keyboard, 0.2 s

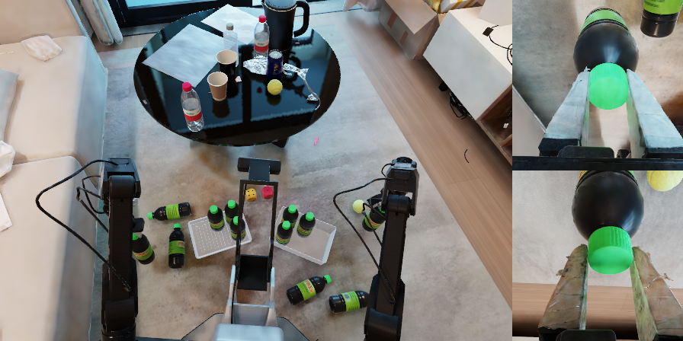R 532 1053 484, 10 100 2, -26 1 96, 30. L -425 1050 365, 1 99 -12, 100 0 8, 30. Camera 1309, 2 85 53, 100 -2 0

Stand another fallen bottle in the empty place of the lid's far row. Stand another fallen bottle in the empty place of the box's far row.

R> f1 s1 x5 L> f1 s1 x5
